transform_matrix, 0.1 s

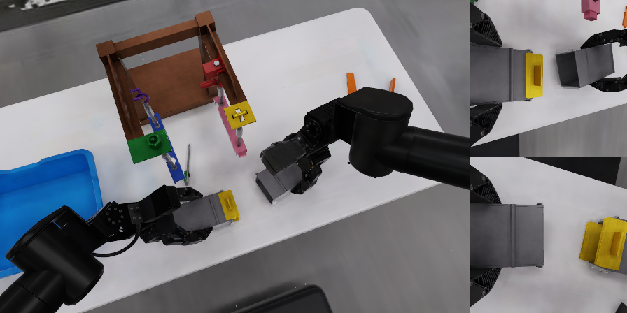R 414 -176 39, -6 24 -97, 97 23 0, 72. L 389 38 54, 0 -70 -71, -100 0 0, 72. Camera 227 17 817, 33 -11 -94, -32 -95 0
right matrix: -0.227 0.972 -0.060 0.414 0.942 0.234 0.241 -0.176 0.248 -0.002 -0.969 0.039; gripper: 0.072
left matrix: -0.004 -1.000 0.000 0.389 -0.714 0.003 -0.701 0.038 0.701 -0.003 -0.714 0.054; gripper: 0.072

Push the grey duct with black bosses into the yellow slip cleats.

right matrix: -0.145 0.989 -0.039 0.401 0.955 0.151 0.254 -0.148 0.257 0.000 -0.966 0.039; gripper: 0.031
left matrix: -0.004 -1.000 0.000 0.389 -0.713 0.003 -0.701 0.038 0.701 -0.002 -0.713 0.054; gripper: 0.031
